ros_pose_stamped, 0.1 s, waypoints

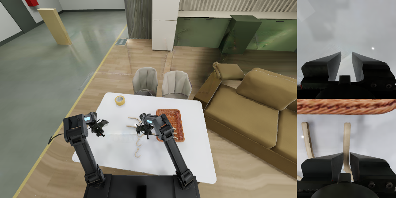R 376 -31 51, -2 -2 -100, -100 1 2, 11. L 335 374 119, -2 0 -100, 62 78 -1, 21. Camera -90 -53 1052, 66 2 -75, 1 -100 -1
right_pose: {position: {x: 0.3760, y: -0.0315, z: 0.0510}, orientation: {x: 0.702, y: -0.712, z: 0.000, w: 0.011}}
right_gripper: {position: 0.0106}
left_pose: {position: {x: 0.3347, y: 0.3744, z: 0.1186}, orientation: {x: -0.329, y: -0.944, z: 0.001, w: 0.008}}
left_gripper: {position: 0.0209}

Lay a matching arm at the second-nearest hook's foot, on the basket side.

right_pose: {position: {x: 0.3760, y: -0.0316, z: 0.0431}, orientation: {x: 0.698, y: -0.716, z: -0.002, w: 0.006}}
right_gripper: {position: 0.0000}
left_pose: {position: {x: 0.3347, y: 0.3741, z: 0.1188}, orientation: {x: -0.326, y: -0.945, z: -0.003, w: 0.011}}
left_gripper: {position: 0.0216}
